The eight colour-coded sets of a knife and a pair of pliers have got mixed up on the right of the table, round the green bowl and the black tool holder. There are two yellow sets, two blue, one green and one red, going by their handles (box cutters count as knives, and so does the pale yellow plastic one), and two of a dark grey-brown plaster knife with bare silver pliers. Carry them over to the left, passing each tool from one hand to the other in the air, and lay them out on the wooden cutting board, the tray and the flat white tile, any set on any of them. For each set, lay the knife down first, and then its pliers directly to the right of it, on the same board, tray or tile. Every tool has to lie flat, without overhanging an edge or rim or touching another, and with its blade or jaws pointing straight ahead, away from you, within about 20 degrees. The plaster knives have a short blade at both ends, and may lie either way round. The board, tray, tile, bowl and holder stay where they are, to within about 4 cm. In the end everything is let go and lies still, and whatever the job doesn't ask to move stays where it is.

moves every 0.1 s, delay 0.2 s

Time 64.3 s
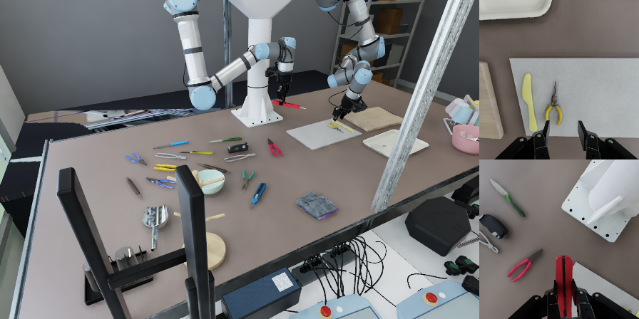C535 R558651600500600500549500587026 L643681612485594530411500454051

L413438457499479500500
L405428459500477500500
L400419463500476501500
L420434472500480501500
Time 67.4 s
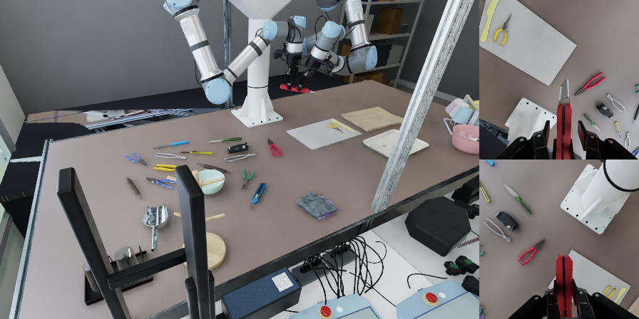C535 R567627596500600500549500587026 L578626589470594517451500413051

R501497499
hold
hold
hold
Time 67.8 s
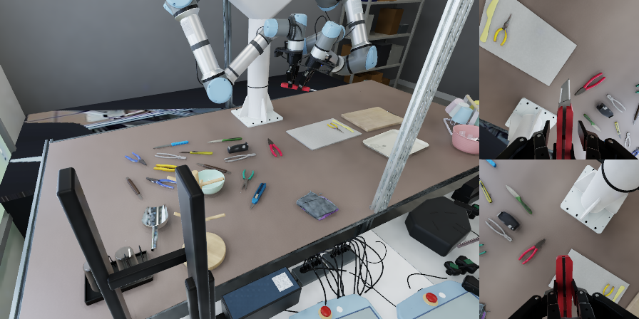C535 R567625595500600500549500587026 L578626589470594517451500413051

L500500499500500499460
L500500499500500499460
L500500499500500500460
hold
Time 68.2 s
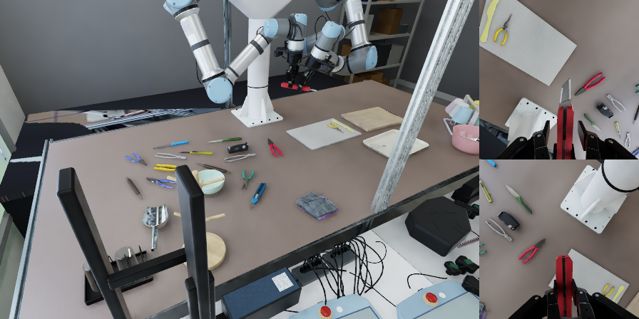C535 R567625595500600500549500587026 L578627589470594517451500413051

L499499499500500500461
L499499500500500500473
L499499500500500500473
R500500500500500500519 L499499500500500500473
